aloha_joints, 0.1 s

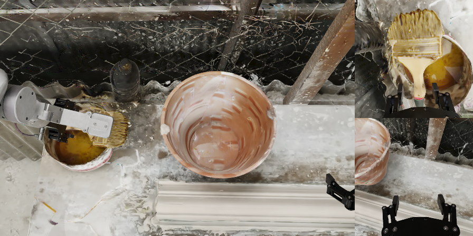R joints -5 14 23 -118 -15 56 52, 462 -326 199, 79 20 -58, 26 -97 1, 71. L joints -71 26 80 -41 6 1 -62, 614 243 101, 26 -13 -96, -94 17 -28, 52. Camera 298 -3 856, 40 0 -92, 0 -100 0
[-1.244, 0.460, 1.402, -0.723, 0.111, 0.021, -1.076, 0.73, -0.082, 0.246, 0.409, -2.056, -0.254, 0.969, 0.909, 1.00]

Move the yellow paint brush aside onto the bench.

[-1.233, 0.434, 1.406, -0.678, 0.114, 0.001, -1.062, 0.71, -0.082, 0.246, 0.409, -2.056, -0.254, 0.969, 0.909, 1.00]
